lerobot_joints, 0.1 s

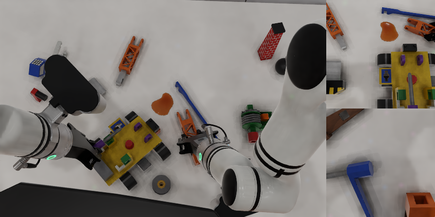R joints 84 104 -32 98 7 -53 157, 326 -109 18, 49 14 -86, -27 96 0, 27. L joints -72 -72 -14 -114 119 -48 -52, 277 89 129, 17 -20 -96, -78 -63 0, 12. Camera 97 -34 756, 38 -2 -93, -4 -100 0
{"right_j1.pos": 84.2, "right_j2.pos": 104.2, "right_j3.pos": -31.6, "right_j4.pos": 97.8, "right_j5.pos": 7.1, "right_j6.pos": -52.9, "right_j7.pos": 157.3, "right_grip.pos": 42, "left_j1.pos": -71.6, "left_j2.pos": -72.5, "left_j3.pos": -14.0, "left_j4.pos": -113.9, "left_j5.pos": 119.3, "left_j6.pos": -47.7, "left_j7.pos": -52.1, "left_grip.pos": 20}

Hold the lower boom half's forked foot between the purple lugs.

{"right_j1.pos": 85.6, "right_j2.pos": 102.9, "right_j3.pos": -31.2, "right_j4.pos": 100.3, "right_j5.pos": 7.6, "right_j6.pos": -53.4, "right_j7.pos": 157.3, "right_grip.pos": 24, "left_j1.pos": -72.4, "left_j2.pos": -70.4, "left_j3.pos": -11.9, "left_j4.pos": -110.1, "left_j5.pos": 113.6, "left_j6.pos": -40.8, "left_j7.pos": -35.1, "left_grip.pos": 0}
